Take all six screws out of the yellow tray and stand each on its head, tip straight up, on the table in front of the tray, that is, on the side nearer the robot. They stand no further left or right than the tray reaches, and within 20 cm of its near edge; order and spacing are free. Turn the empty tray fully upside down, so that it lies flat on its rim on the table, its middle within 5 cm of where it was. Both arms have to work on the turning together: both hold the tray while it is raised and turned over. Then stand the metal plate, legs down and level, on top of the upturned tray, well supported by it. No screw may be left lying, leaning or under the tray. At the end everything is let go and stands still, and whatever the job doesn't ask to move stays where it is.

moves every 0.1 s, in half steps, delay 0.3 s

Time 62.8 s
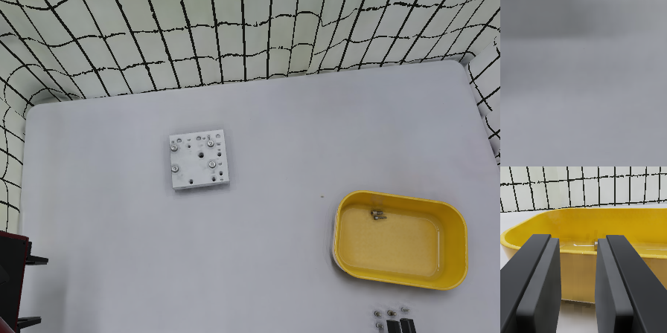C573 R566661234492505600599510507015e637648160 L417654244500600500496500600077e453623203

R512478611445520563507
R500490603442524559505e405500550
R488502583439528550506e379486568
R484510567436530540505
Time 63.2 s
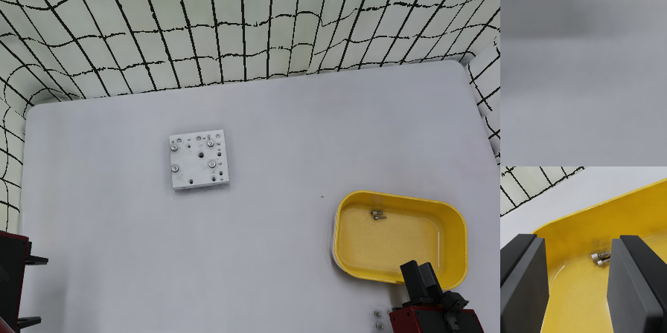C573 R573655256493536593587548488026e636647167 L417654244500600500496500600077e453623203

R476512547438528528512
R477514532441526516511
R480516518445522510500
R483516511449520505500
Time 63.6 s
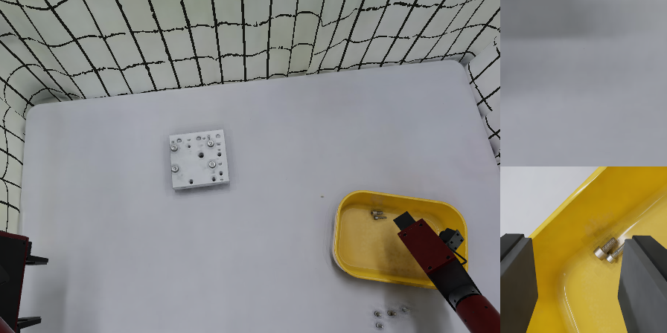C573 R572659272493574567561556444037e615643182 L417654244500600500496500600077e453623203

R487516506453516500500
R489514502456514499500
R492514499462512499500
R492512497467510498500e499442559
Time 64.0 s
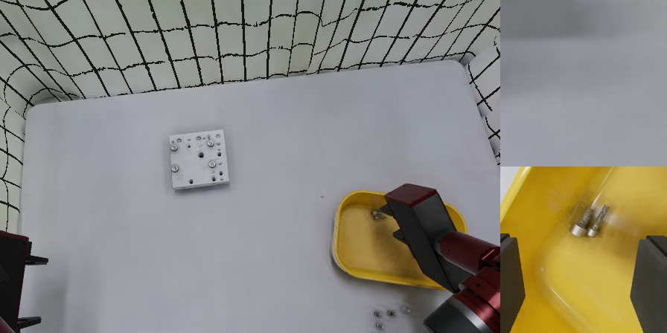C573 R569665274498596527546525415044e601629203 L417654244500600500496500600077e453623203

R496508499477506500500e505456544
R504502506487504500500
R499502502494502500500
hold
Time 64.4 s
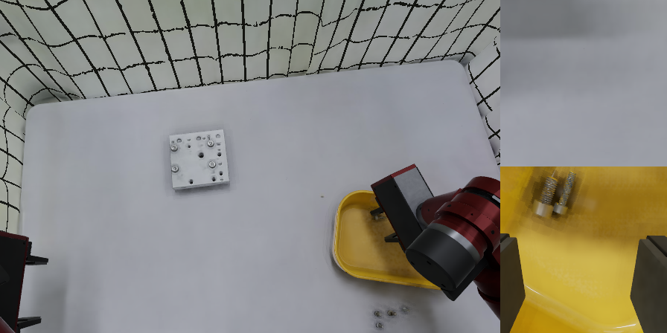C573 R567668273500600503540503408044e598618214 L417654244500600500496500600077e453623203

hold
hold
hold
R510508502500514500483
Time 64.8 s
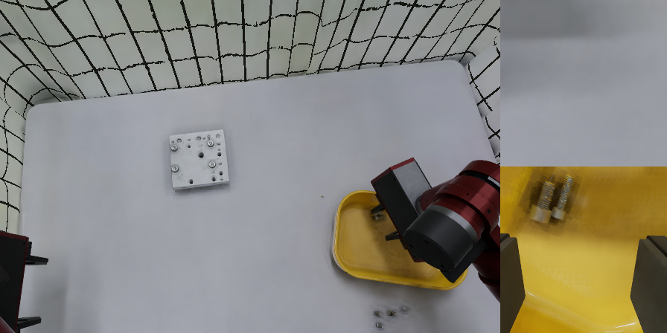C573 R567668273500600500539500408044e598615216 L417654244500600500496500600077e453623203

R519516505500528500483
R536532511500550500477
R548542515498570499482
R541544511498558499493
R531542509500540500500
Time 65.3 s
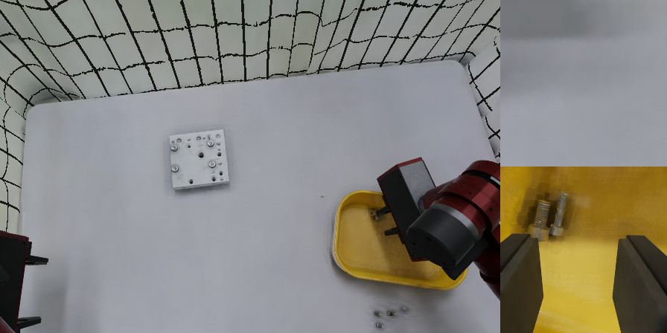C573 R570671274500600501523501403023e599617216 L417654244500600500496500600077e453623203

R516532504500520500500
R507520498
R503512499e511502504
R500508500e511500504
